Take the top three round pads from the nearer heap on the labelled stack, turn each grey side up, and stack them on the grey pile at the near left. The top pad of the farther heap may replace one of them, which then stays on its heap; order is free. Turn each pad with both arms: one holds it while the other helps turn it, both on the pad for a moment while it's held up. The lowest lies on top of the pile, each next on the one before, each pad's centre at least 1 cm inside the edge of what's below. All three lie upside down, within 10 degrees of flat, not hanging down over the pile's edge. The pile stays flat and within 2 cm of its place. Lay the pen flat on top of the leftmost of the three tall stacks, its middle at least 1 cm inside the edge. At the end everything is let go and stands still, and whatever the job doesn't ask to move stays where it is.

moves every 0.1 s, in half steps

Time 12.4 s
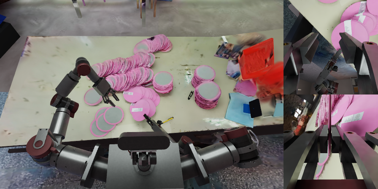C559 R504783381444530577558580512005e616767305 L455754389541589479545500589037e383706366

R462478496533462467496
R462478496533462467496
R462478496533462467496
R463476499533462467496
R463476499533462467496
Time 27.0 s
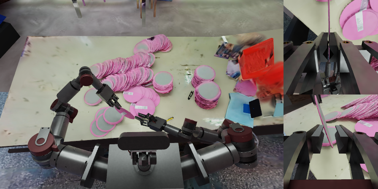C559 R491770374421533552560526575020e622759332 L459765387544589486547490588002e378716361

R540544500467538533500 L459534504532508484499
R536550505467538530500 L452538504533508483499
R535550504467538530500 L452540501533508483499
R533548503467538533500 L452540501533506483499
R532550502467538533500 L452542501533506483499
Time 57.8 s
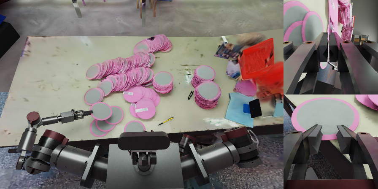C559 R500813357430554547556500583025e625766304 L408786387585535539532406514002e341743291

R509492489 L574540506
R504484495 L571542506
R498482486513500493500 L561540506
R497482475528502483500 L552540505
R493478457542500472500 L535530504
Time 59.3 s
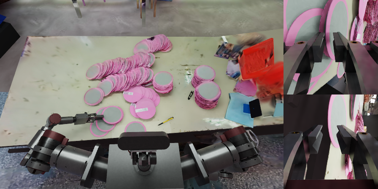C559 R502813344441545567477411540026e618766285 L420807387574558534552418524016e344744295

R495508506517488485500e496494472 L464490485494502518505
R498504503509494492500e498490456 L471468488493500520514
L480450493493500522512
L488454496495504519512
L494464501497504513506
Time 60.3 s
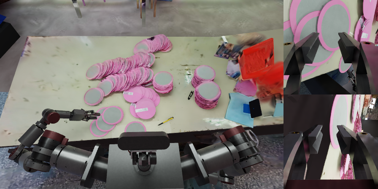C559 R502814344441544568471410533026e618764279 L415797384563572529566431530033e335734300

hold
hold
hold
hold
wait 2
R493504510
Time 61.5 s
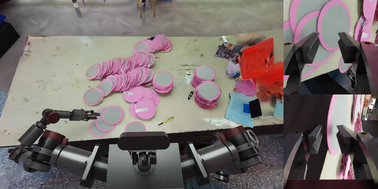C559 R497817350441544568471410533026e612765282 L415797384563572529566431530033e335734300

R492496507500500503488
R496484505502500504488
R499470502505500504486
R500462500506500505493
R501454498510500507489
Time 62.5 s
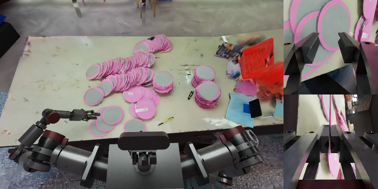C559 R496793354437527573506408540002e615764277 L415797384563572529566431530033e335734300

R514448521464524560499
R519476517459522560499
R521486516459520557499
R521486516458520558499
R521486516459520560499
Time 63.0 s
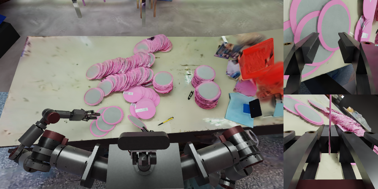C559 R501786359439521576560450562002e617762273 L415797384563572529566431530033e335734300

R521486516459522560499
R521486516458520558499e506500505
R519486517458520558499e507502508
R521488519459522560499
R519488517459522560499
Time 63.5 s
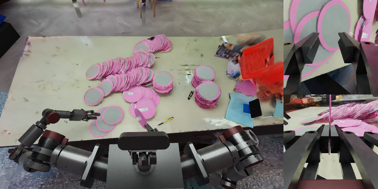C559 R506783363443519580582517554002e617762272 L415797384563572529566431530033e335734300

R516494525461522558499
R516502532459526560499
R514508538461528558499
R511510541462530559499e469508517
R511510541462530559499e469508521
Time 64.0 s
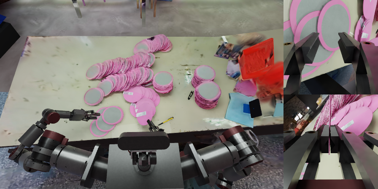C559 R511785372454521586564575516002e611762272 L415797384563572529566431530033e335734300

R510508543463528558499
R510512543462528559499
R511514541459530560499
R507522533466524547499
R504530528473518535499e484508528
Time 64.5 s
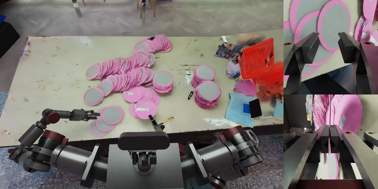C559 R513789382463530588519595476002e604762274 L415797384563572529566431530033e335734300

R502532517481510518499e496512535
R497526510490504507499
R500528503494502501514
R502530497496500499506
R503536492494500498507
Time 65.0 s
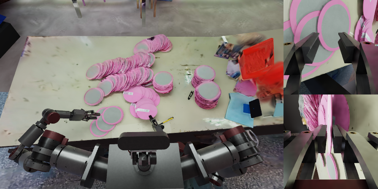C559 R514797383465536586513593467008e603764279 L415797384563572529566431530033e335734300

R503542492492500497500
R502540494491500496507e504506521
R501538496490500497505e505508524
R500532500494500498509
R502530501496500499507
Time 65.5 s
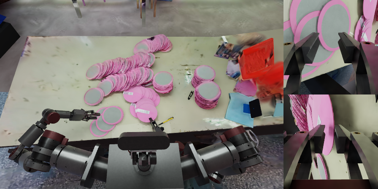C559 R514807382466543584516590460018e603765281 L415797384563572529566431530033e335734300

R500516500498500499505
hold
hold
hold
hold
R498502503 L510490503494496501500
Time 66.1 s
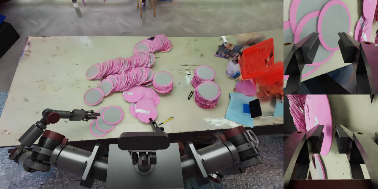C559 R515809382466544583516590459020e603765282 L415797384563572528565431531033e335734301

R494504508 L519480505488494503500
R495494506502500501494 L532464507484492505500
R496482505503500502494 L541452509480488507500
R499472502506500502489 L546446512478488509500
R500464500508500503492 L546444515478488509500
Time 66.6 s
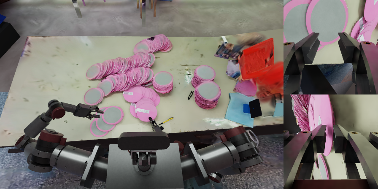C559 R514806384466541584515591462012e603765282 L423789384557580520564442550033e338733315

R500454497510500503489 L548444516478490509500
R501448498512500504493 L549442515477490507500
R498454496512492494500e520504510 L550442513478488506500
R494462495511484483500e526508522 L551442512478488506500
R486456495515474471500 L551444512477490507500
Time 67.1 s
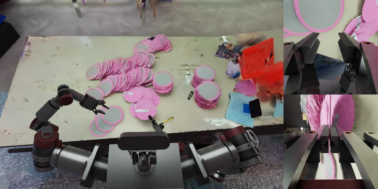C559 R512793383461534585525593475002e607766284 L435775387548587505559463572033e353727342

R482444491521466463500 L551442512475490506500
R475454493525464464500 L553442510476488505500
R468470496528464466499 L551444509477488507500
R464476498531462466499 L551444509477488507500
R462478496533462467499 L552444507475488506500
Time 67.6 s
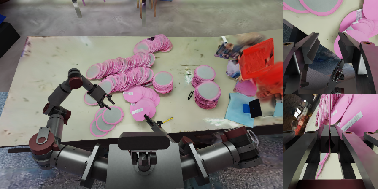C559 R504783380444530577558580512002e616767300 L447762389543590489550486585033e371716359

R461478498533462467499 L546450505478490506500
R461478498533462467499 L542454504481492505500
R461476498532462469499 L530466503485494503500
R463478499531462466499 L522478501492496501500
R462476501532462464499 L512490501
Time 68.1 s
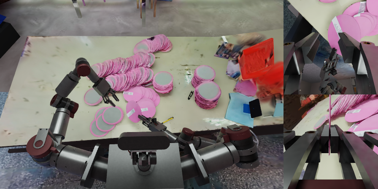C559 R493778378427530562567550555002e621763325 L455754389541589480545499589033e383706366

R462474501533462467499 L504496501
R463474499533462467499e495452599
R463476499533460467499e486448590
R464478498528466471499
R469478501525470474499
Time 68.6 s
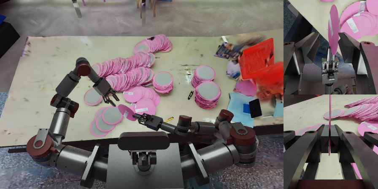C559 R484773377419537545552511585002e619751349 L455754389541589480545499589033e383706366

R477482500519478482499
R485486503511486489499e487494507
R492496501505494494499e494514485
R497502498
hold
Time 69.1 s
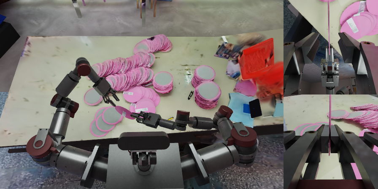C559 R481771377418540541545500589002e616747354 L455754389541589480545500589033e383706366

hold
hold
L506512495500500500495
L514524491500500500495
L521536489500500500487
L524544485499500502490
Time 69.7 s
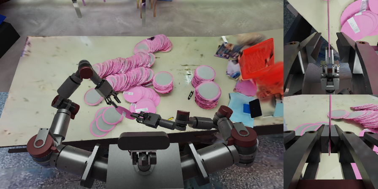C559 R481771377418541541545500589002e616747354 L458759388541589480545499589024e384709365

L520536487499500502490
L514524491500500500495
L506512495500500500481
L501506498500500500483
L500502500500500500493
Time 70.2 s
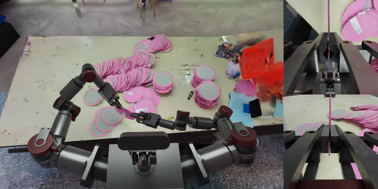C559 R481771377418541541545500589002e616747353 L461763386541589480545500590002e385712364

hold
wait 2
R501500498500500500515
R501500498500500500515
R520492490494508508514e517534455
R538482484486516515500e528550431
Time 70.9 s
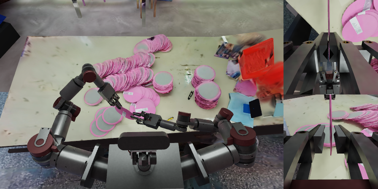C559 R483770375418539542548505588017e617751348 L461763386541589480545500590002e384713364

R551498479475528523505 L492506501506502495499
R556506483470536530500 L483514502514504491499
R549528489468538531500 L468526503525506487499
R540544500468538531500 L458534503532508484499
R534550501467538533500 L452538501533508483499
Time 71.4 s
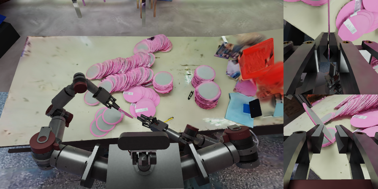C559 R495774375425530559566543562020e623764318 L455768387550587496549476584002e370722355

R533548500467538533500 L452538501533506483499
R531548499467536530500 L452540501533506483499
R531548499467536530500 L450542499533506483499
R532548502467538533506e454488359 L448542498533506483499
R532548502468538531506e441476364 L450542497531506483499
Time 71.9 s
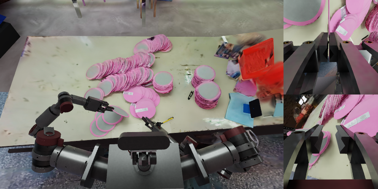C559 R503785377439529574562575522023e615765285 L444776389564574518549442565002e348735330

R531548499466538532505 L451544495531506483499
R530546500467538533500 L451544495532506482499
R532544502467538533500 L452544494529506482499
R532546502467538530500 L453544492529506482499
R530544503467538530500 L456548494527506481499
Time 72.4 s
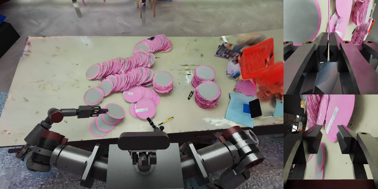C559 R512797378457537583536591478026e597755262 L433785389577554533543417535002e340740302

R525542504468538531500e441468475 L456552494526504479499
R513542520477528523500e465498513 L465550496525504481499
R499538537490514510500 L471552495522504481499
R491526538495506506500 L481538498514502485499
R490518530 L492522501507500488499
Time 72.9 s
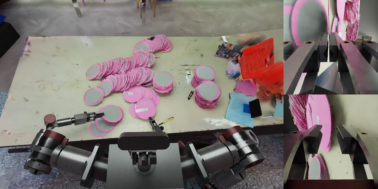C559 R514807384466544583517590460026e588754264 L424797388585537539533407515002e348749292

R494506518e508518529 L498508503504500495499
R500500507e512514517
R502498504
hold
hold
hold
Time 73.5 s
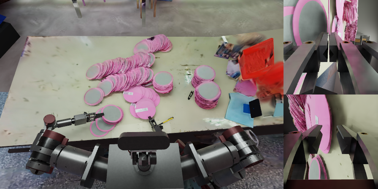C559 R513808385466544583516590459026e589756268 L424798388585535539532406515002e350750292

R497502508 L498510499500500500514
R492506517 L498522499500500500513
R493504512500500500496 L497528498497500508512
R497500508e522522530 L492528497492500517505
R500500503500500500491e530524533 L488528496489502524500
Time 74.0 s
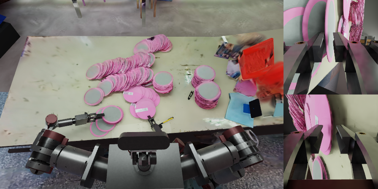C559 R512809387466544583516590458023e589758271 L424802388583540538536408517015e349750293

R504500505501500498493 L486530495489502527500
R502500501500500500485 L480520493493502525500
R500498500500500500488e517512521 L476510489494502521500
R500502500500500500494e525518529 L468500486494500518505
L464490485494500518505
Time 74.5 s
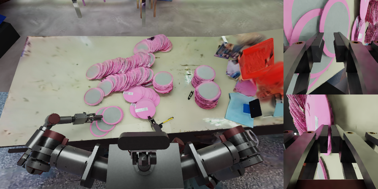C559 R512808388466544583517590459005e593761275 L419806386574559533553419525017e342743294

L471470488491502521513
L480450493492502524511
R501500498500500500506e522516530 L488452499498502519512
Re523516533 L494462501500502513507
R502500504 L497480500498502506500
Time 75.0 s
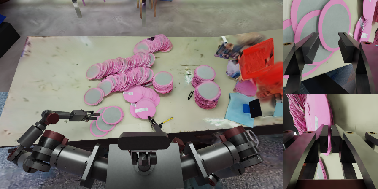C559 R512808388466544583517590460005e596763279 L414796384564572529565430530033e334733298

L498492503
hold
hold
hold
hold
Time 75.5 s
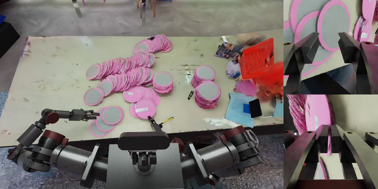C559 R512808388466544583517590459005e596763279 L414796384563572529565431530034e334733300

hold
hold
hold
R502496494500500500490 L509492502496496502500
R504492491 L516484502490494503500
R509494479 L529468505485494506500
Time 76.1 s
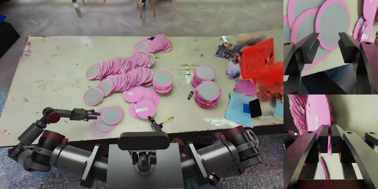C559 R512807387466544583516590460004e597763279 L417794384561575526565434537034e335732304

R513500467e526502492 L538458509480490507500
R513504467e528504496 L542452514481490508500
R514504475 L542452514480490507500
R508506486500500500519 L542450514481490505500
R502512494500500500519 L545448514481490505500
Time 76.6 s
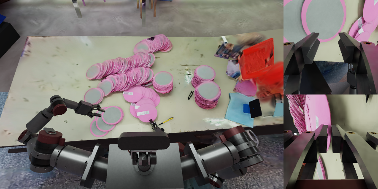C559 R515808380466544583516590459013e602763277 L427784385554583515563448558034e341730324

R499510504500500500516 L546450512480490507500
R496506512e501508526 L546448512480490507500
R494504518e500510533 L546448512481490505500
R490502523 L547450511481490505500
R493492515503500500492 L548450509478490506500
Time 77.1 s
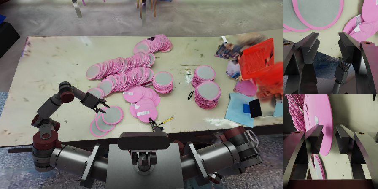C559 R514810383466544583516590459022e602764281 L436774387548588504558464573034e354726344

R497484508504500501492 L548450509478490506500
R499472502506500502487 L547450508478490506500
R500462500508500503492 L547450508478490506500
R501454498511500506489e513502503 L547450508478490506500
R501450498514500505492e515502504 L548452506478490506500
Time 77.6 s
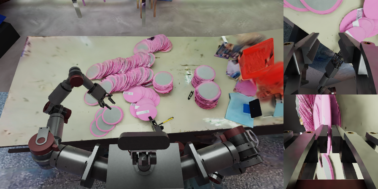C559 R513800384464536586512593466004e603765281 L448761389543589488550488586034e372714360

R498454499513492493500 L542456504481490505500
R494460495510484480500 L538460504484492505500
R488454493515474471500 L528472503488494503500
R482444491520466465500 L520480503492496501500
R475454493525464464500 L509490502
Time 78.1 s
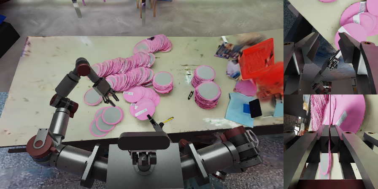C559 R509788382454533583541590487002e610766288 L455754390541589480544500590034e383706366

R466468494528464466499 L503496500
R465476496531462466499
R462476496533462467499
R464478498533462467499
R462478496533462467499
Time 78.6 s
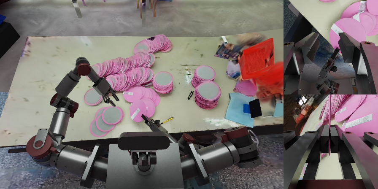C559 R499782380436528572565570530002e619766308 L455754390541589479544500590034e383705366

R461476498533462467499
R461476498533462467499
R463474499533462467499
R463474499531462466499
R462474501531462466499
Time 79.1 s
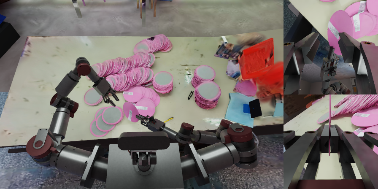C559 R489777378423532555563534569002e621758336 L455754390541589479544500590034e383705366

R460472500533462467499e484448593
R464472500530466470499e479454570
R468480496524470475499
R476484499518478483499
R486486502511486489499
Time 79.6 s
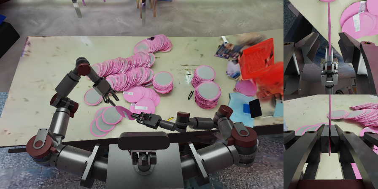C559 R481772376418539541546503589002e617747354 L455754390541589479544500590034e383705366

R494494501505494494499e492506494
R498496503e497518480
R501506498
hold
hold
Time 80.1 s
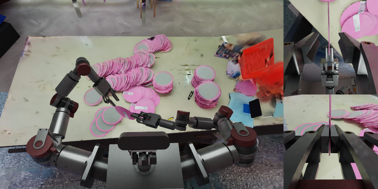C559 R481772377418541541545501589002e616748353 L455754390541589479544500590034e383706366

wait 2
L508512496500500500495
L517526491500500500495
L524538485500500500487
L526544482500500500490
L521536486500500500490
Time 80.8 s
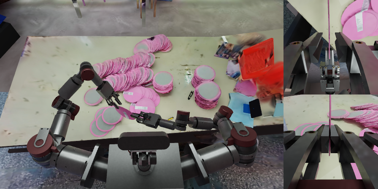C559 R481772377418541541545501589002e616748353 L460761387541589480544500590021e384710365

L514526491500502500495
L506512495500500500481
L502504497500500500483
L500502500500500500493
hold
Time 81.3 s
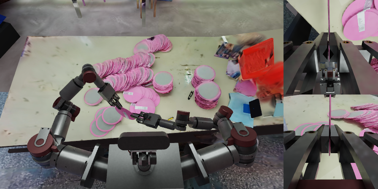C559 R481772377418541541545500590002e616748353 L461763386541589480544500590002e384712364

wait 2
R500498500500500500515
R502498501500500500515
R522492491502494497514e523508487
R543484480502488494505e543502490
R573502488497476488510 L487510500512504494499
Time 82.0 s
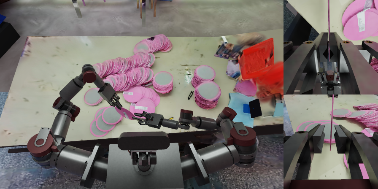C559 R486770373416543534537499593019e622746353 L461764386542589481545498589002e382714362

R592520502499464479509 L473520502524506488499
R604540532501458476515e612396548 L449538504537508481499
R602552545499454474511e585420524 L434550505549512475499
R605560547495452474516 L422558503552512475499
R609560546493446472511e516476509 L422560500551510473499
